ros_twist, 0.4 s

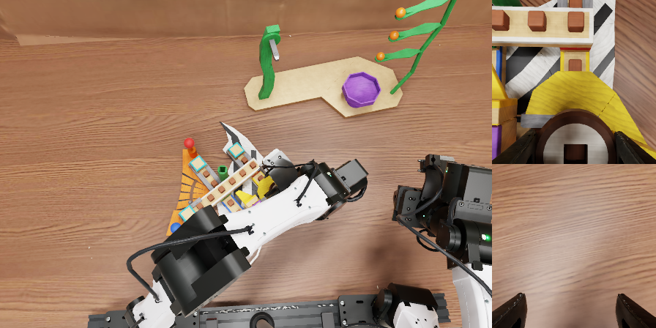R 211 -295 175, 48 -9 -87, -18 -98 0, 60. L 268 -41 90, 39 27 -88, 59 -81 2, 51. Camera 44 46 888, 34 -2 -94, -6 -100 0

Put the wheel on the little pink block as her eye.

right_twist: {linear: {x: 0.000, y: 0.000, z: 0.000}, angular: {x: 0.00, y: 0.00, z: 0.00}}
right_gripper: {position: 0.060}
left_twist: {linear: {x: 0.000, y: -0.001, z: 0.001}, angular: {x: -0.03, y: 0.02, z: 0.02}}
left_gripper: {position: 0.069}
